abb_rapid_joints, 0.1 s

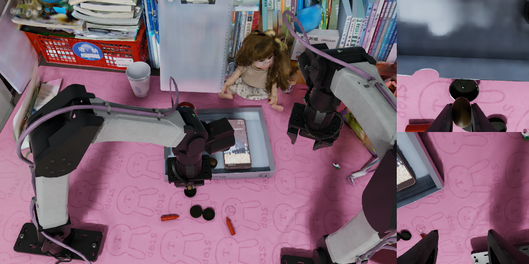R joints 16 88 80 -82 0 29, 251 -239 182, 0 0 -100, -22 -97 0, 43. L joints -58 109 73 -55 0 -71, 178 23 47, 0 1 -100, 21 -98 -1, 15. Camera -213 -49 834, 58 7 -81, 12 -99 0
T_ROB_R: MoveAbsJ [15.7,88.0,79.8,-82.1,-0.3,28.7], vmax, fine, tool0;
T_ROB_R: g_MoveTo 43.5;
T_ROB_L: MoveAbsJ [-58.5,109.2,73.4,-54.9,-0.2,-70.8], vmax, fine, tool0;
T_ROB_L: g_MoveTo 15.3;

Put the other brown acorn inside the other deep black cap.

T_ROB_R: g_MoveTo 44.4;
T_ROB_L: MoveAbsJ [-58.7,111.1,71.1,-50.4,-0.2,-70.6], vmax, fine, tool0;
T_ROB_L: g_MoveTo 8.4;
